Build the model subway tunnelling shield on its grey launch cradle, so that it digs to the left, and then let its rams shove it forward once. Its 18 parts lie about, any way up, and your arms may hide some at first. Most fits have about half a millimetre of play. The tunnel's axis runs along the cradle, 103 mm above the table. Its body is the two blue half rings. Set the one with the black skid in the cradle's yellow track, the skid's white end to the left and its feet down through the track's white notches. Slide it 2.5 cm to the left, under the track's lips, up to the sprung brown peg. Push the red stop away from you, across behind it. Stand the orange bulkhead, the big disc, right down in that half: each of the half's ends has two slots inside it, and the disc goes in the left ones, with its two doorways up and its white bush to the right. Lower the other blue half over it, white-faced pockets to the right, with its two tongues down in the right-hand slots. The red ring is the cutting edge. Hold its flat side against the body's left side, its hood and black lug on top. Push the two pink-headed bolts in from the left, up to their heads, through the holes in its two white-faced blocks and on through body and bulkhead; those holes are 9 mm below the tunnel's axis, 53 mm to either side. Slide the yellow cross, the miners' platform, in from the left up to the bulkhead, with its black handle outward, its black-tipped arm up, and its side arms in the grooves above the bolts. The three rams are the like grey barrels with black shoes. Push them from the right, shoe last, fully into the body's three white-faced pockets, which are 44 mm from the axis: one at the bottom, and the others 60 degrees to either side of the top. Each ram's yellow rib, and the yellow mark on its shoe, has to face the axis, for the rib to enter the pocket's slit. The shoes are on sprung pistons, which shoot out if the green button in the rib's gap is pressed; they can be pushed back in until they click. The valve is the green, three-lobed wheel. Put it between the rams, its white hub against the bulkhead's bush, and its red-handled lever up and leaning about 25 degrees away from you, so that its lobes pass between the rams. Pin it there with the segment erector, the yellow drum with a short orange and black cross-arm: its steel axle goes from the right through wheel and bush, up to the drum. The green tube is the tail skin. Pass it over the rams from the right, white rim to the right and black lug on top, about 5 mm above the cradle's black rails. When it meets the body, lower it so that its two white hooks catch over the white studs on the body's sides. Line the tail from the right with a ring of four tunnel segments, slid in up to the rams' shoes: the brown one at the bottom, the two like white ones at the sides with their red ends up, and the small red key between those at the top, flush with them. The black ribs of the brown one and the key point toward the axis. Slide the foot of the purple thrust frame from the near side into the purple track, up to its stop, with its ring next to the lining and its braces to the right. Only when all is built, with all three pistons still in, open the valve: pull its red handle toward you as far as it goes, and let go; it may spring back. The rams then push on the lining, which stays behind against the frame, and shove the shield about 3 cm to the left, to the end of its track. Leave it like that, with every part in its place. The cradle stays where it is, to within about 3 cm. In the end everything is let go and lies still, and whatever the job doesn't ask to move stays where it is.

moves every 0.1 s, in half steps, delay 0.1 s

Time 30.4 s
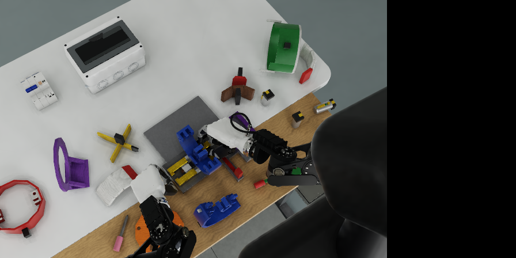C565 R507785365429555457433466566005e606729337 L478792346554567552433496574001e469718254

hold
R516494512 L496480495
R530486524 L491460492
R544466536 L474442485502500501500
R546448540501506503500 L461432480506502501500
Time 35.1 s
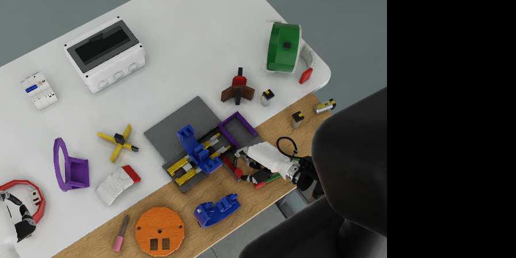C565 R531785349420543458443466574030e630730318 L409721308530561574432459561002e450662212

R498498499500500500495
R500498500500500500495
R500500500500500500495
R500500500500500500495
R500500500500500500495
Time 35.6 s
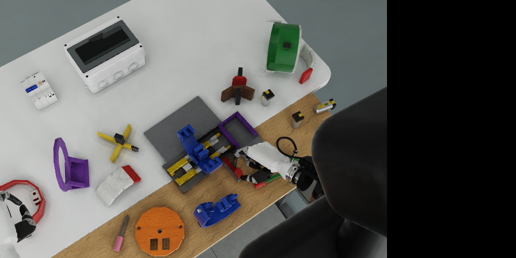C565 R531785349420543458443465574028e630730318 L409721308529561574432459561002e450662212

R500500500500500500495
R500500500500500500495
R500500500500500500495
R499500502500500500495
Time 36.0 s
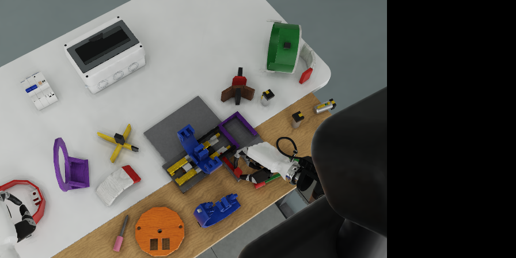C565 R531785349420543458443465574020e630730318 L409721308529561574432459561002e450662212

R499500502500500500495
R500500500500500500495
R500500500500500500495
R500500500500500500495
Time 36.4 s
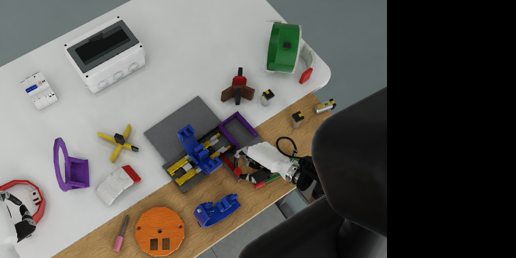C565 R531785349420543458443466574019e630730318 L409721308529561574432459561002e450662212

R500500500500500500507
hold
hold
hold
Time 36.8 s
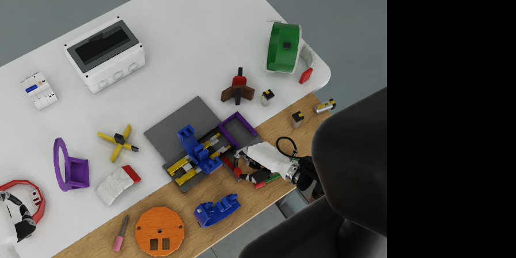C565 R531785349420543458443466574019e629731318 L409721308529561574432459561002e450662212

R495500509
R487500518
R483500522
R482500524
R483500522
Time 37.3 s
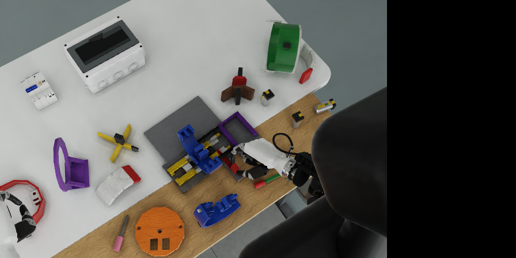C565 R528785352420543458442466574018e627731320 L409721308529561574432459561002e450662212

R484500521
R491500511
R497500505
R500500504
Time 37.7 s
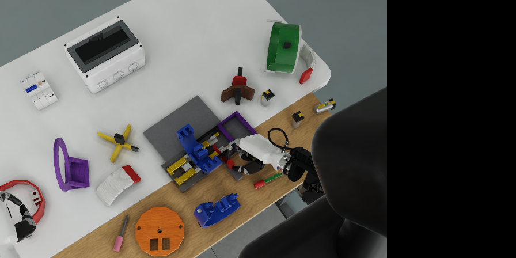C565 R526785355420543458442466574018e625731322 L409721308529561574432459561002e450662212

R500500504
R500500504
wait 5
R500500504
hold
hold
R499500502500500500520
R500500500500500500520
R500500500501500498511
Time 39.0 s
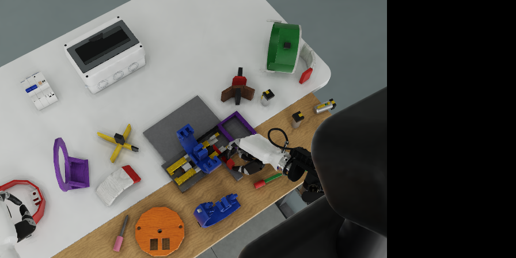C565 R526785355420543458442465574024e625731322 L409721308529561574432459561002e450662212

hold
hold
hold
hold
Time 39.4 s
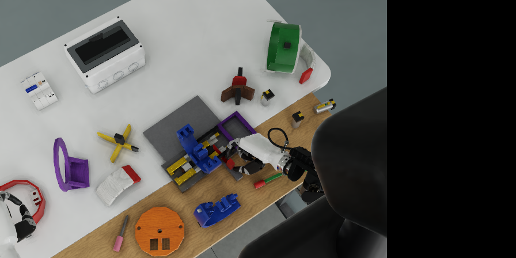C565 R526785355420543458442465574029e625731322 L409721308529561574432459561002e450662212

R508482498 L514514499494506503527
R519462499 L530528496488510505527
R536446506 L547542494484512505516
R546436512 L557548493481516505500
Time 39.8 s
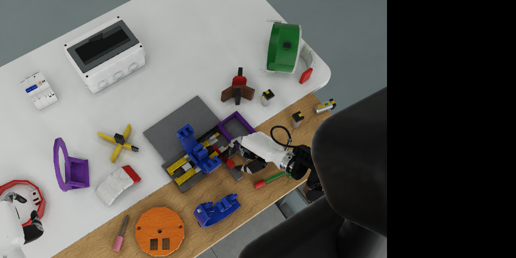C565 R528780355420543457442466574029e629730323 L413726307531566568436461566024e450662212

R557434541508496498500 L574560491479520504500
R568438568516492495500 L583570487479522504500
R575438588523492492500e562444532 L594578484478524502500
R576440593524494490500e559440531 L597584483479526500500
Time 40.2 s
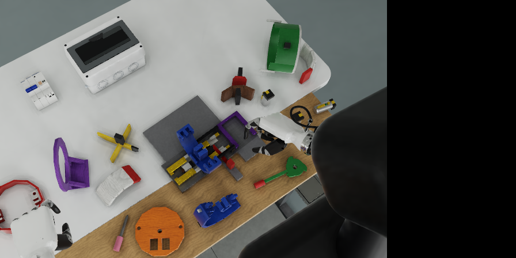C565 R539766364423547458439461569029e640722328 L428738305536578552449470581025e450665212

R577440596525500491500 L599584482479526500500
R579440597528504491500 L599584482478524502500
R579438592528504491500 L598580484479522504500
R578436590528504491500 L596574488481522505500e509566505
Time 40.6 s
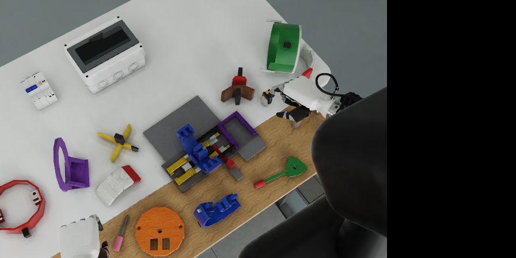C565 R554754383425558467437453561029e650710333 L447756300541586530465484592025e450673213

R578436590527504488500 L587566492485520503500
R578438590526504487500 L582564489484518500500
R574440585524502486500 L564560492487514502500
R569444578523502488500 L548554500492510502500
